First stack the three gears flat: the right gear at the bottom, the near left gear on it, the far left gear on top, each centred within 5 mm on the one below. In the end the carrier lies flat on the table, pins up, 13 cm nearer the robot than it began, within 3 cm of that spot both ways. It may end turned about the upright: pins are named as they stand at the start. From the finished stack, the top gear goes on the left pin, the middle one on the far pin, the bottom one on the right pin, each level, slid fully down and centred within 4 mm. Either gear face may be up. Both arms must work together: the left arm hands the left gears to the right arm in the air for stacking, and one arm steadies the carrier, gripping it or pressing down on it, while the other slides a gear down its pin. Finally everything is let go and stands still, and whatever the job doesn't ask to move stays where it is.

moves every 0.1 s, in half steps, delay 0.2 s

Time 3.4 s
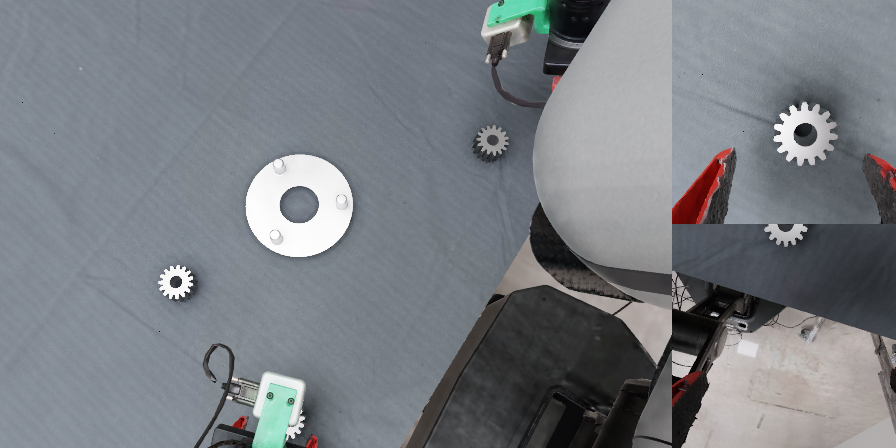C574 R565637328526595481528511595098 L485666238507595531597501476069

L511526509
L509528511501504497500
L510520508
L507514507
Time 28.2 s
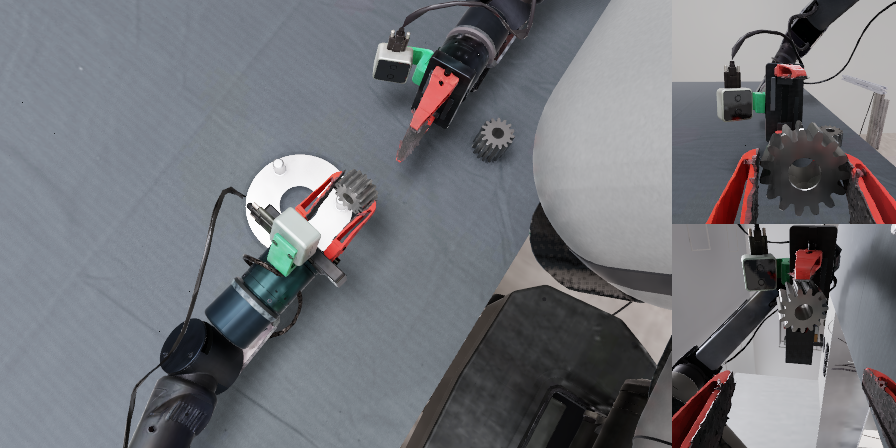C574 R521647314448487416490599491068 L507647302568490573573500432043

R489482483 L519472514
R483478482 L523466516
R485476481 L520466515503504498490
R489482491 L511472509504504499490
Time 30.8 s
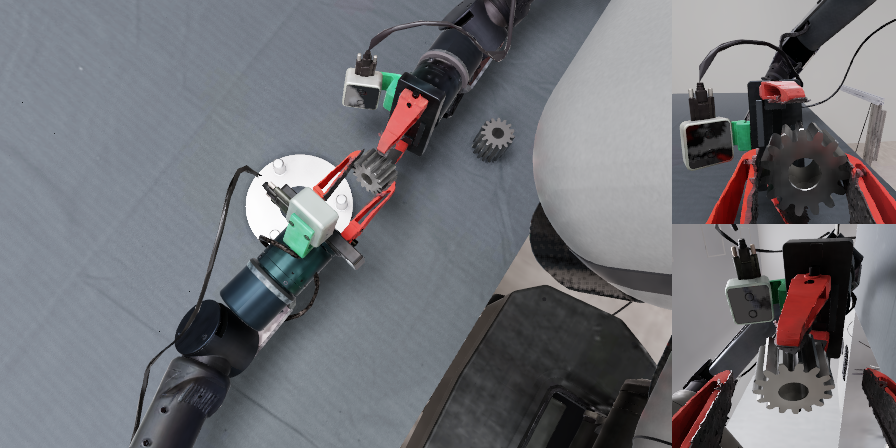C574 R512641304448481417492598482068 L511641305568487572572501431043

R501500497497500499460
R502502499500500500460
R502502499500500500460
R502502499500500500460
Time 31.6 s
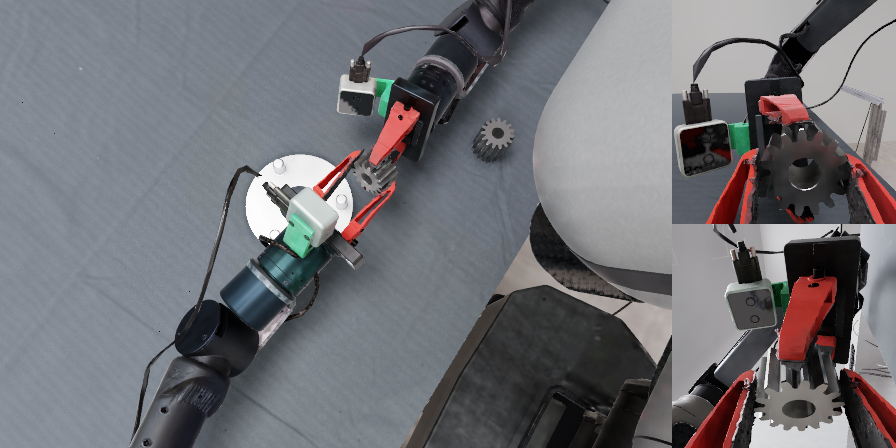C574 R511641303448480417494598480042 L511641305568487572572501431044

R502496499 L498508501
L498506501
L501504502
L501504502
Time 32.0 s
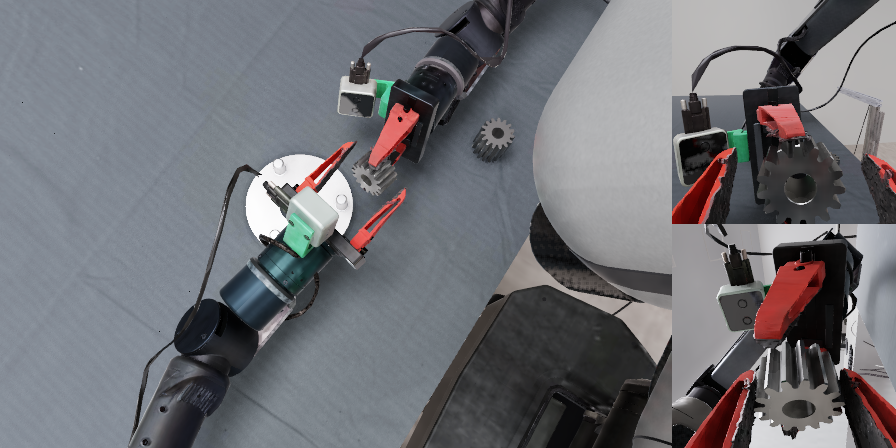C574 R511641303447481417495598480042 L512640305569486571572501431068

R510500508 L493502493
R518502517 L484498484
R518506519 L479496480
R518510524512500489490 L474502479496502505476
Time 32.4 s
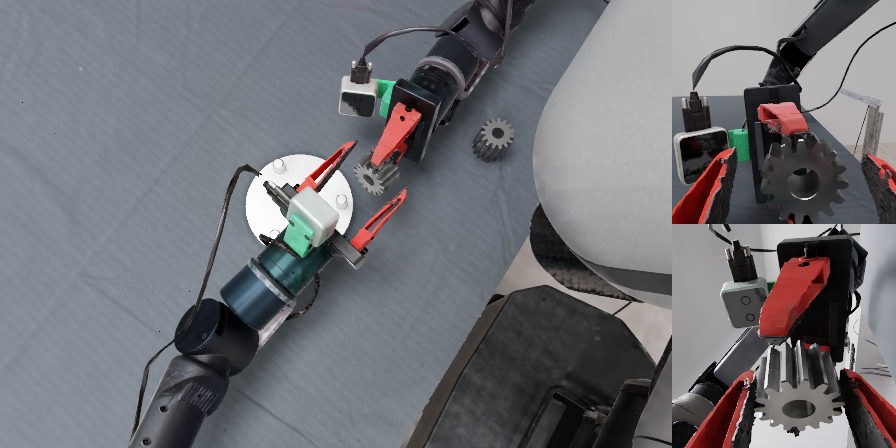C574 R512641303449479417494598480042 L512640305569486571572501430068

R522510522521500481490 L469504480492504510476
R516500520520502487490 L472502487495504511487
R514496522520502487490 L471502488498504511500
R519500521523500480490 L471504488496506512500
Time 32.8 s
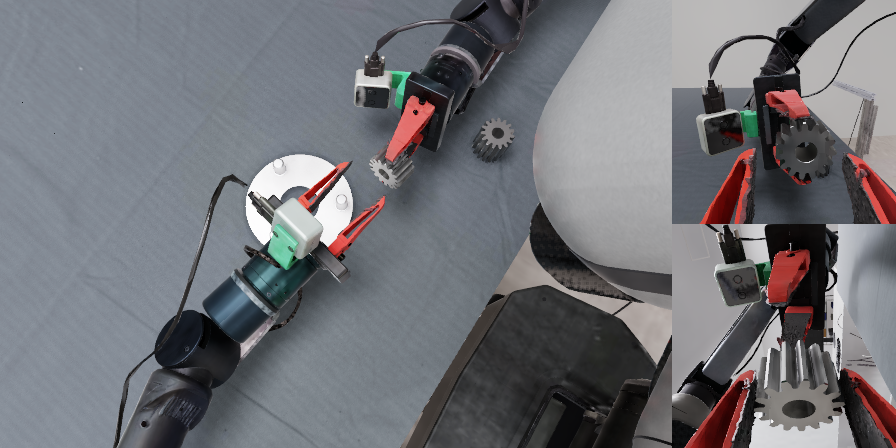C574 R516643306448490415502599488042 L508641301571490570570500429045

R517496518518500488490 L471506493495504511500
R514498522521502488490 L468506492495504511500
R518500519524502482490 L469508490493506512500
R516494516518500488490 L471506493495504511500
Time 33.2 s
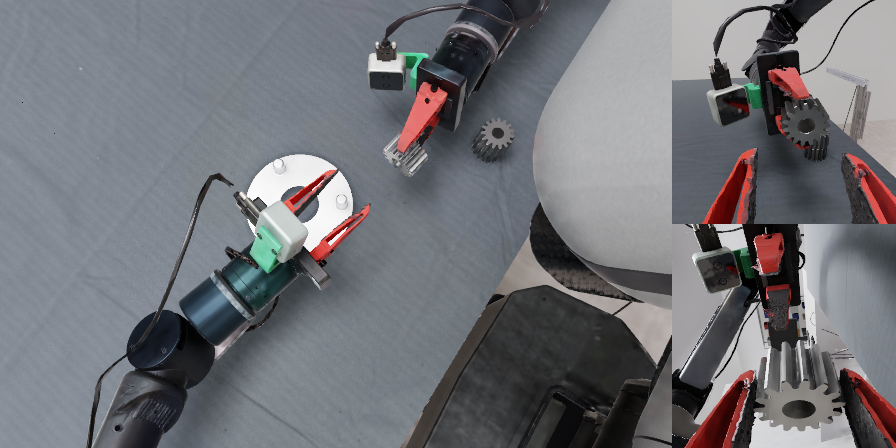C574 R520643309448507415513599501042 L504642299574496567567502426045

R514496522521502488490 L469506494495504511500
R517500522525502483490 L468510492493506512500
R514492517519500489490 L472508495495504511500
R512494518519502489490 L471506496495504511500
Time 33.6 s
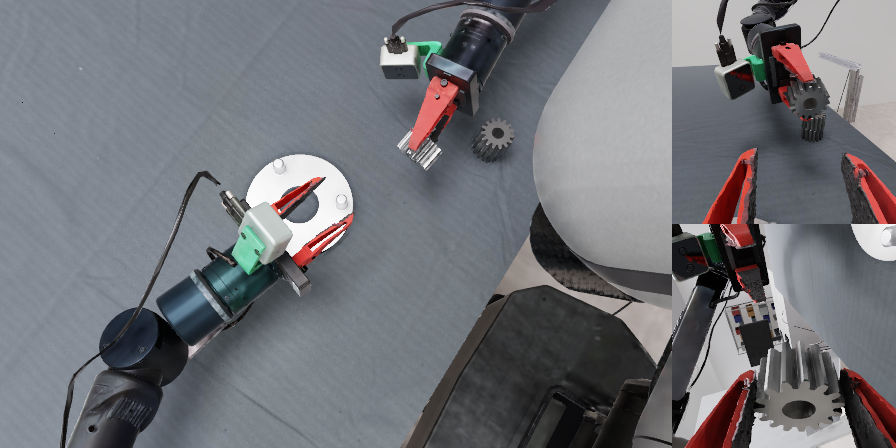C574 R524644310452526416526595514042 L500644297577504563563502423045

R517496518523502484490 L471510493493506512500
R514492514518500491490 L473508496497504509500
R511492517518502491490 L473506496497506509500
R517496518522502486490 L472510495493508512500
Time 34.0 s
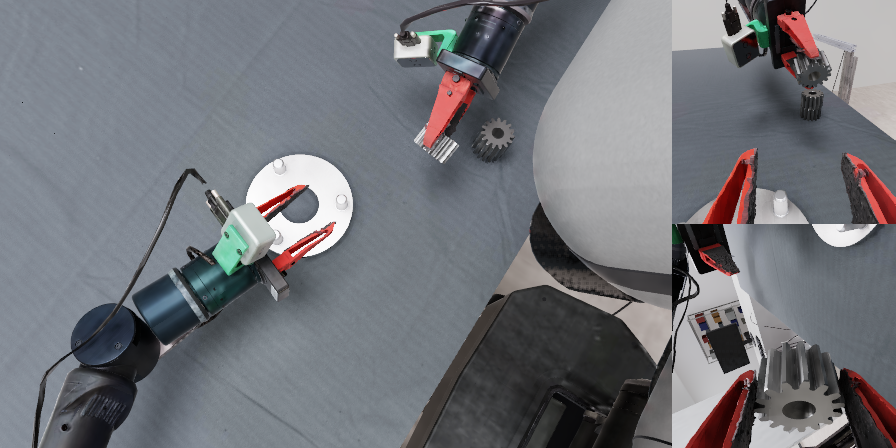C574 R528644313457543420537589528042 L495646296579512560560503420045

R512492514519500492490 L476506500495504511500
R509490513518502491490 L476504500497504509500
R514492514520502484490 L475510495495508511500
R512490511516500492490 L477508498495506511500
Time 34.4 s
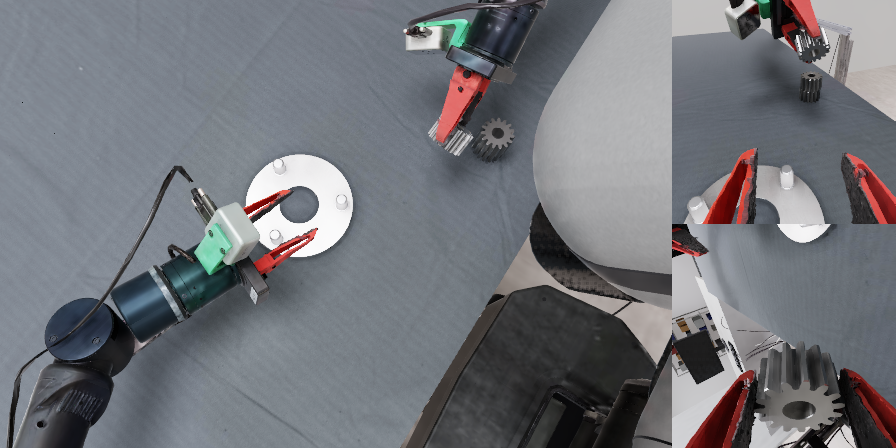C574 R533645315463558427546579540042 L491648295580519556557504418045

R509490511516500492490 L478506500495506511500
R516494513520502484490 L474510498495508511500
R510490508515500490490 L476508500497504509500
R509490506515498490490 L478508500495504511500
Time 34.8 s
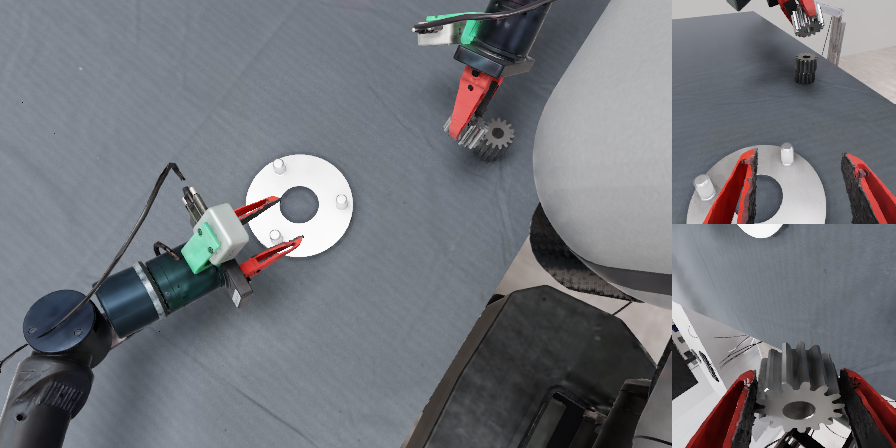C574 R537645318472572436555566550042 L487650293582526551552504415045

R514494507519500485490 L476510497493508512500
R509492503516498492490 L477508498496506508500
R509492503515498490490 L477508501496506508500
R516496506519500485490 L477512498493508512500
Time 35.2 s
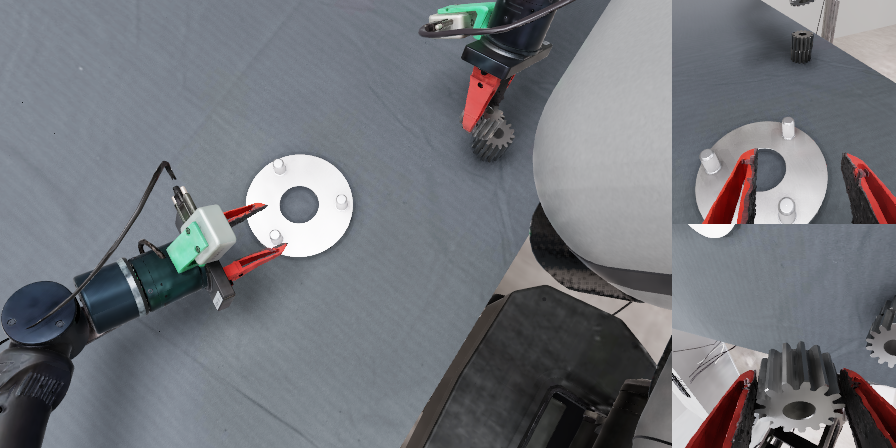C574 R541645320481583447562552559042 L483653292582534547549504413045

R509496503515498490490 L479508502495504511500
R510496501515498490490 L479508502497506509500
R513498506517500486490 L477514498494508509500
R511498502514498488490 L481512501494506509500
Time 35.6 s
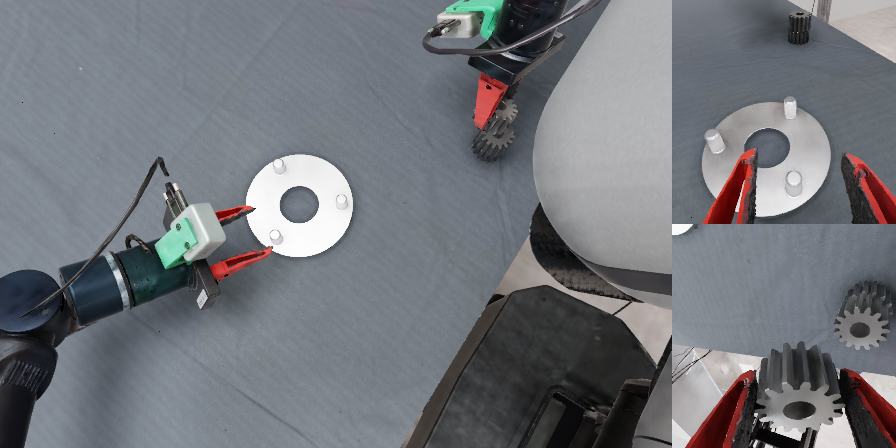C574 R545645322491590458566536565042 L479655292581540542545503411045

R510500501512498489490 L485508503497504509500
R513500501514498488490 L484510501496504508500
R512500499512498489490 L483512500496506508500
R507500496509498492490 L487508502497504507500
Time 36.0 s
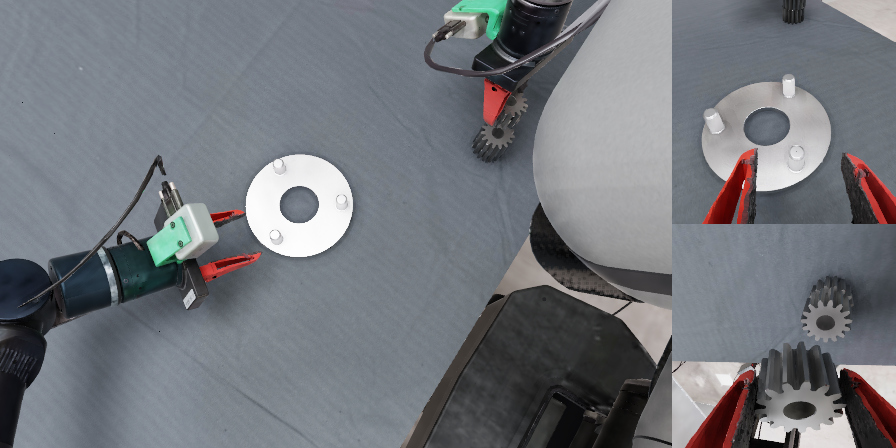C574 R549646325501595470569521569042 L476658291580546538541502409045

R505504497509500492490 L493508504497504507500
R505506497509500492490 L495510503497504507500
R507508496508498490490 L496510505496504505500
R506510494508498490490 L498510504496504505500
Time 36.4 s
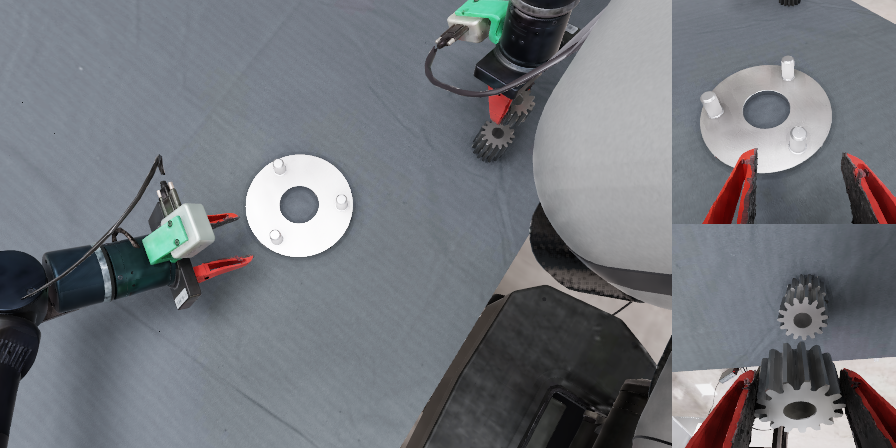C574 R551647326508598479570509571042 L473661291579551534539502408045

R506510494506500491490 L498508504496504505500
R501506494 L497504502
R499506496 L499502503
R499508496 L502502503
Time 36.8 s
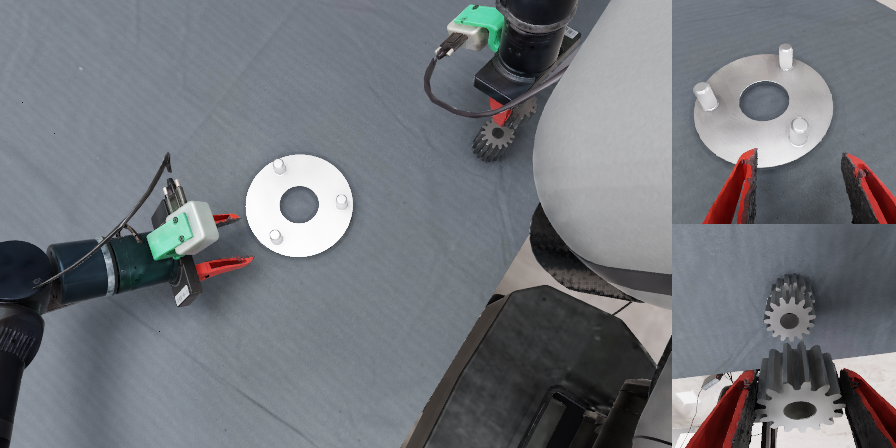C574 R552648326514598486568501573042 L473663291579554531536500407045

R499508496 L505504504
R498508497 L505504504
R496508498 L507504503
R498508497 L504504502
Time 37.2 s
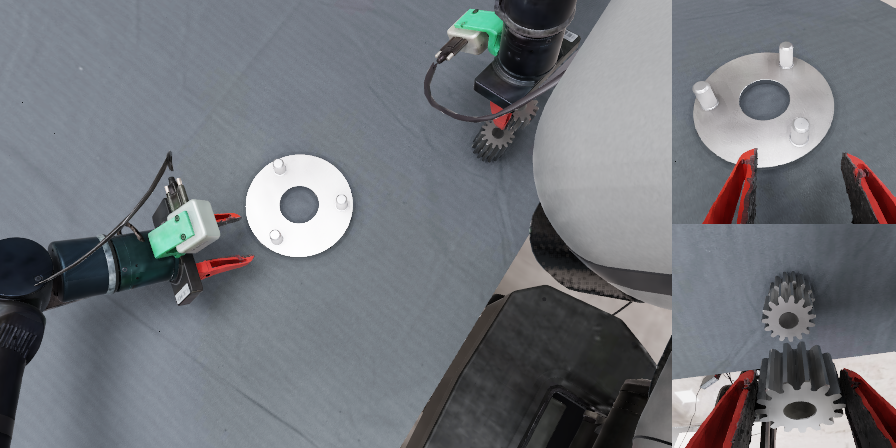C574 R553650326515598486568500573042 L473663291578554530536500407045

R498506497 L504504502
R498506497 L504504502
R498506497 L505506504
R498508497 L507506503
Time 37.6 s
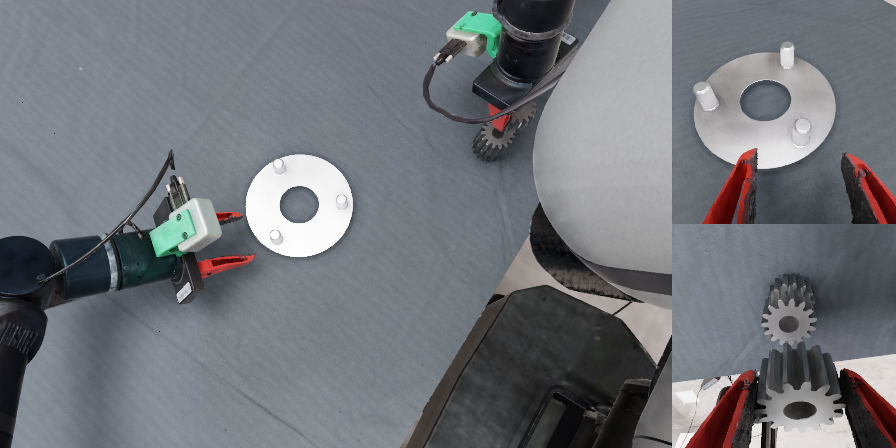C574 R553651326515598486569500573042 L474664292578555530536500407045

R498508497 L507506503
R498506497 L506506501
R499506498 L507506503
R499506498 L507508503
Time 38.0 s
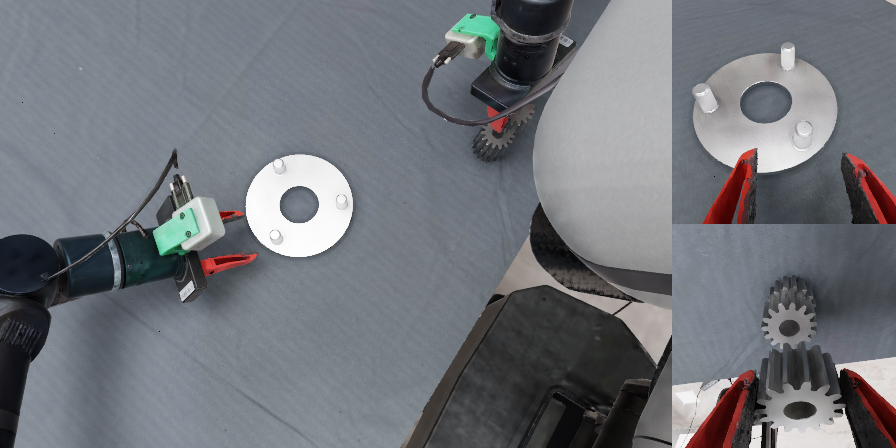C574 R553652326515598486569500573042 L474664292578555530536500407045

R499506498 L508508502
R498506497 L507506500
R498504497 L506504501
L501504502
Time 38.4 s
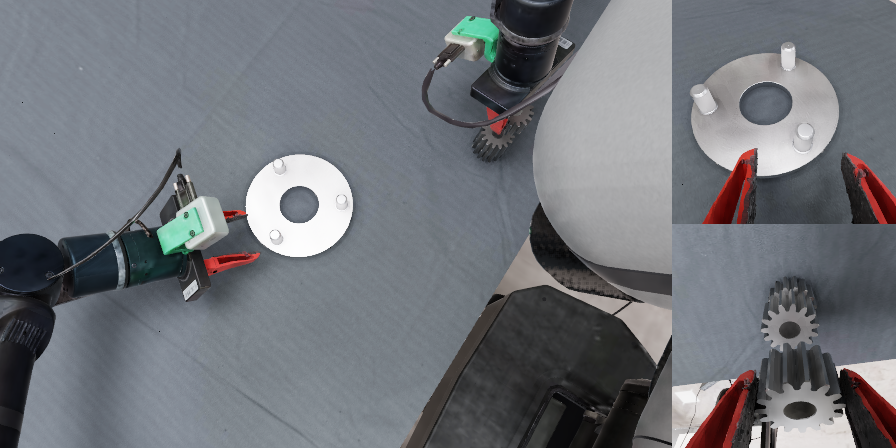C574 R553653326515598486569500573042 L475665293578555530536500407045

hold
hold
hold
hold
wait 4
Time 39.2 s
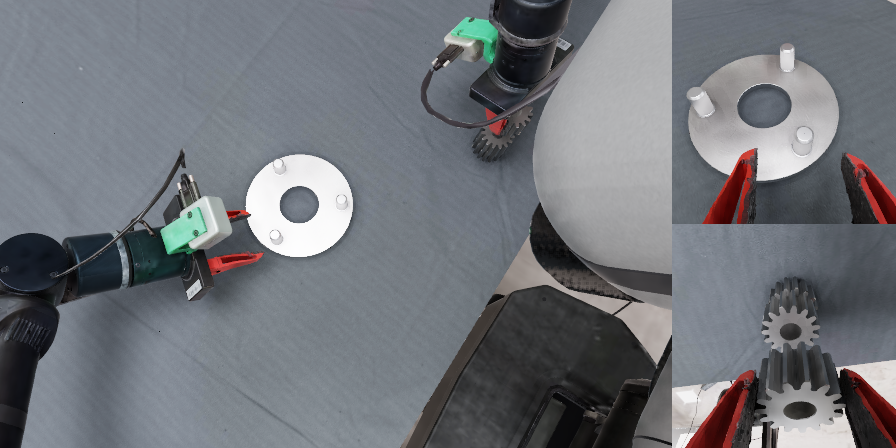C574 R552653325515598486569500572042 L476665293578555530536500407045

R497512499 L506508498
R497524499 L512516499
R499518498 L511514498
R501518497502500499490 L514514500
R499522498 L517514503
R501524497501498502490 L522516504
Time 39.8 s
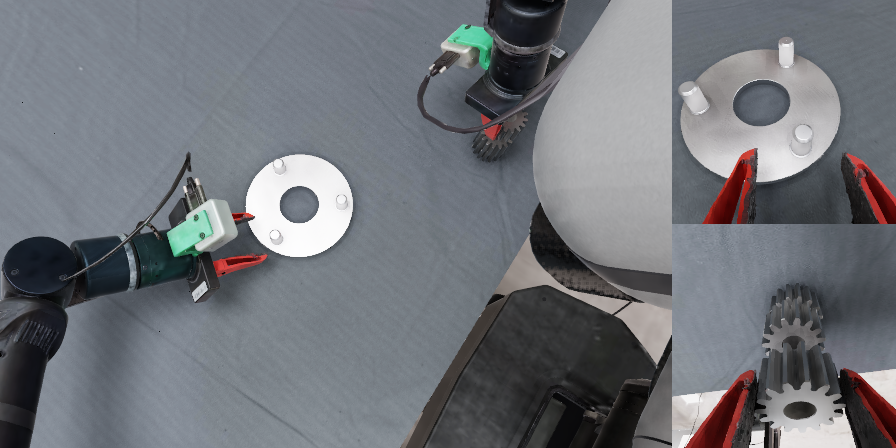C574 R552657325514598485570501572042 L477668293578555531536500407045

R503520498 L525516505
R503514501 L522516504
R501510502 L521514505
R501506502 L518510505
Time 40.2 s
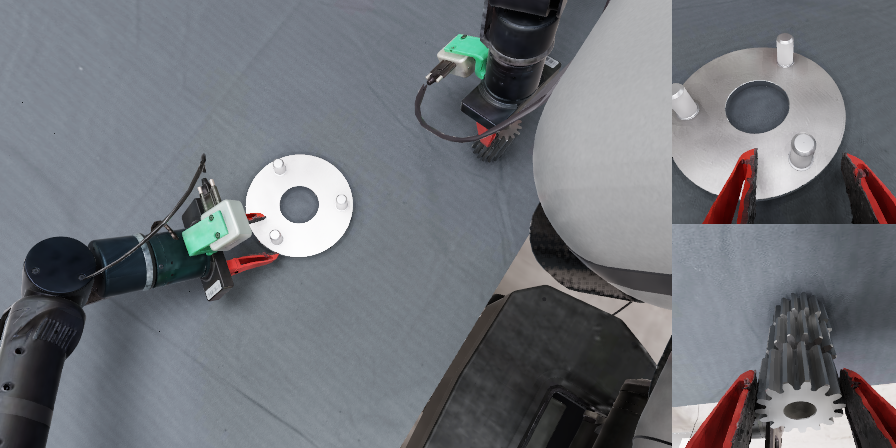C574 R551661325513598486569501572042 L480671294578555531536501407045

L515506504
R501502502502498499527 L508502502500500500460
R501502502502498499527 L503500501500500500460
R501502502502500499522 L500500500500500500471
